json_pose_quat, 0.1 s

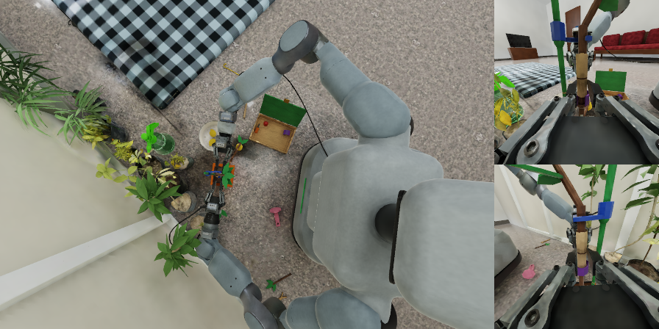R 414 -55 285, 2 98 -19, 100 -2 3, 19. L 414 -24 270, -2 -100 0, -100 2 -1, 19. Camera 286 -44 1251, 2 -6 -100, -99 -15 -1
{"right": {"position": [0.414, -0.055, 0.285], "rotation": [0.439, -0.543, -0.546, -0.463], "gripper": 0.019}, "left": {"position": [0.414, -0.024, 0.270], "rotation": [0.503, 0.494, -0.505, 0.498], "gripper": 0.019}}

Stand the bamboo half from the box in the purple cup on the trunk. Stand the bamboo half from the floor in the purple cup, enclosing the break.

{"right": {"position": [0.413, -0.054, 0.282], "rotation": [0.441, -0.542, -0.546, -0.463], "gripper": 0.012}, "left": {"position": [0.414, -0.023, 0.267], "gripper": 0.012}}
